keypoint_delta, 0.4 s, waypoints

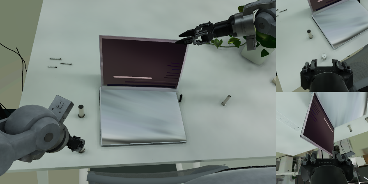R 237 544 668, -77 60 21, -36 -14 -92, 50. L -91 715 330, 17 91 37, 91 0 -41, 51. Camera 847, 12 79 60, 99 -15 0

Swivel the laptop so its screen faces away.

R448477531540542486570569468 L500500500504500498496500502
